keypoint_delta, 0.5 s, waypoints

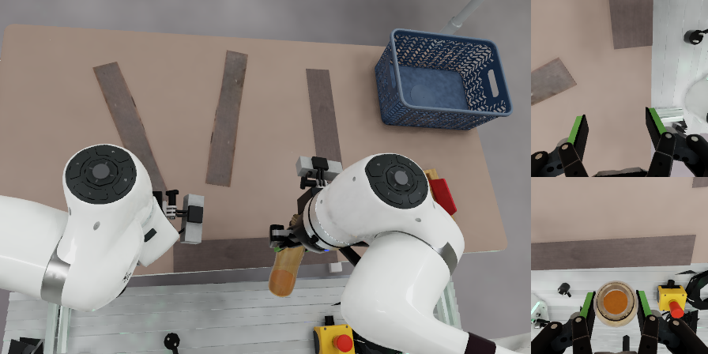R 200 712 115, -8 100 -5, 100 8 2, 52. L -88 750 138, 1 100 0, 7 0 -100, 73. Camera 857, 19 93 32, 98 -20 0

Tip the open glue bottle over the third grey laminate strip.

R595458577543501556463493556 L517508493501500493500499509
